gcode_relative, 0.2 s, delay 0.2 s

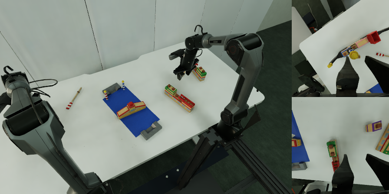R 346 -317 122, 8 0 -100, 13 -99 1, 57. L 386 439 179, 8 23 -97, 85 -52 -6, 48. Camera -179 207 804, 55 -30 -78, -48 -88 0

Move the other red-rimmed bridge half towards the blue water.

T1 G91 G1 X3.5 Y-49.9 Z-3.6 A0.2 B-2.9 C-4.2 S58.0
